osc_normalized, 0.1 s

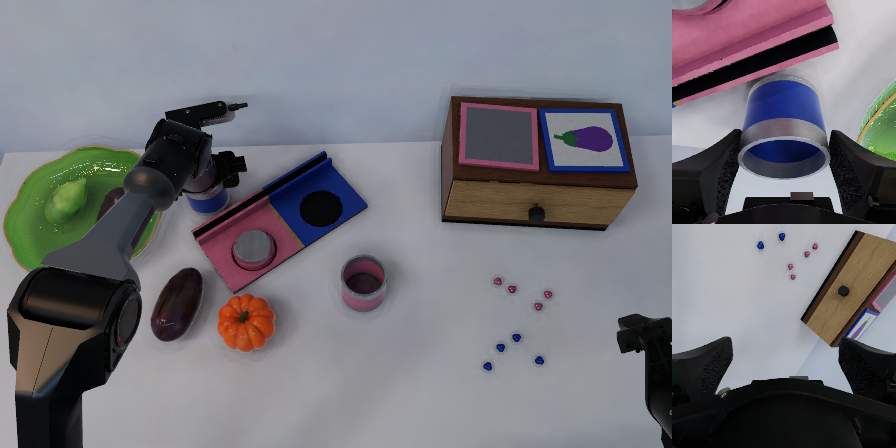R 193 -327 195, 66 -11 -74, 71 41 57, 98. L 533 221 62, 38 11 -92, -23 97 2, 66. Camera 3 2 855, 49 1 -87, -1 -100 -2

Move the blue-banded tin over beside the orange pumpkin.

[0.000, 0.000, 0.000, 0.000, 0.000, 0.000, -0.99, -0.099, -0.070, 0.054, 0.008, -0.004, -0.051, 0.01]
